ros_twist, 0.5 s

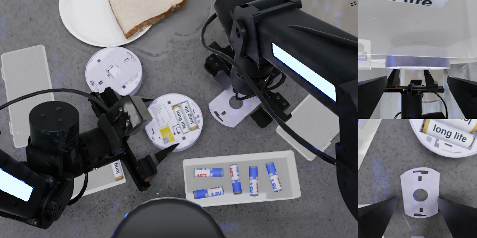R 414 -112 16, -3 -1 -100, 78 62 -3, 67. L 359 27 59, 44 -79 -43, 88 48 -1, 82. Camera 158 -4 719, 30 0 -95, -2 -100 0

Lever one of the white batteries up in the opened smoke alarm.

right_twist: {linear: {x: -0.015, y: 0.044, z: 0.071}, angular: {x: 0.01, y: 0.00, z: -0.16}}
right_gripper: {position: 0.068}
left_twist: {linear: {x: -0.001, y: 0.000, z: -0.033}, angular: {x: 0.04, y: 0.07, z: 0.01}}
left_gripper: {position: 0.082}
